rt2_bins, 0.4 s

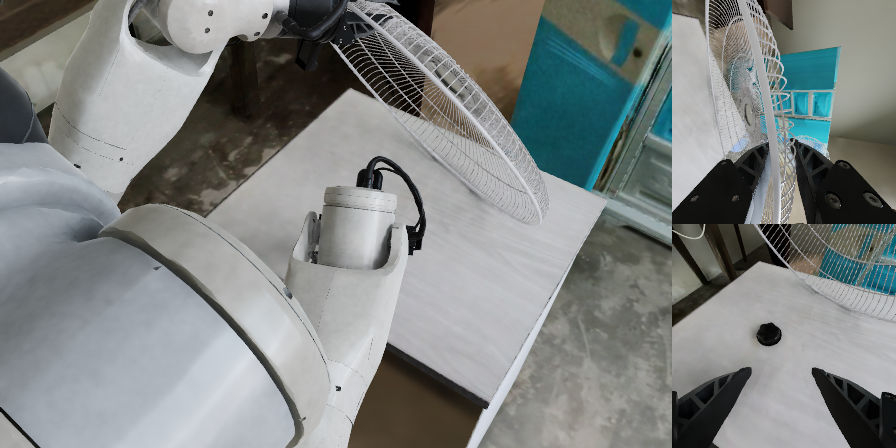R 443 -9 61, 57 32 -76, 49 -87 0, 76. L 512 32 373, 89 -29 -34, 32 -10 94, 17. Camera -32 -323 758, 51 40 -76, 62 -78 1

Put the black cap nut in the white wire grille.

0 140 146 123 127 129 129 19 128 128 128 128 128 128 255
